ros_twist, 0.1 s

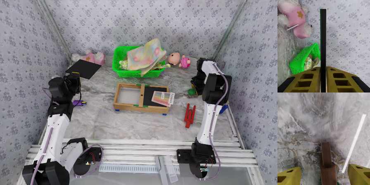R 424 -384 15, -9 -9 -99, -97 -24 11, 54. L 334 332 272, 98 0 -22, 22 -14 97, 6. Camera -171 -8 869, 56 2 -83, 3 -100 -1

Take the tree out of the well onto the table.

right_twist: {linear: {x: -0.063, y: -0.010, z: 0.002}, angular: {x: 0.00, y: 0.27, z: -0.03}}
right_gripper: {position: 0.086}
left_twist: {linear: {x: 0.000, y: 0.000, z: 0.000}, angular: {x: 0.00, y: 0.00, z: 0.00}}
left_gripper: {position: 0.000}
